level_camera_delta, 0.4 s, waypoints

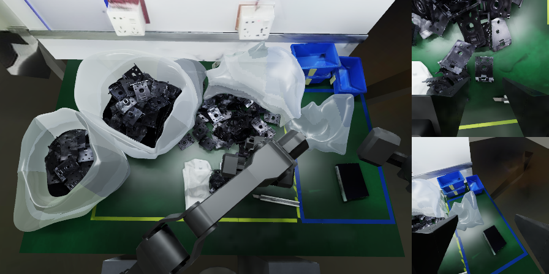R 390 460 156, 31 64 70, 91 1 -42, 86. L 133 704 156, 0 99 16, 98 3 -17, 48. Camera 761, 0 94 35, 100 0 0

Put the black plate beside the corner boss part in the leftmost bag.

R500500500500500500500 L500547501502501499501
